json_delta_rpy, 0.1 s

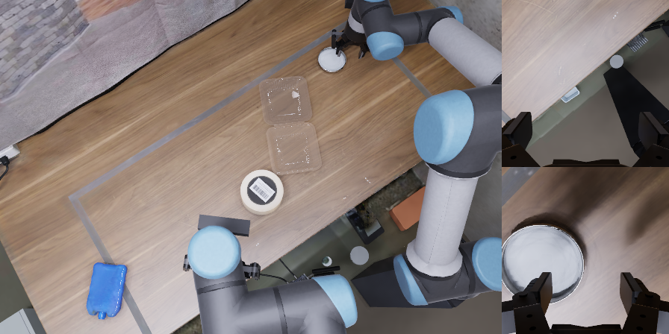R 657 -399 64, 0 0 -100, -67 -75 0, 54. L 324 257 308, -2 3 -100, -66 -75 -1, 85. Camera 238 248 1252, 24 -16 -96, -57 -82 0

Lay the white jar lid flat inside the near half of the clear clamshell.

{"right": {"position": {"x": 0.2, "y": 0.0, "z": -3.5}, "grip": 0.43}}
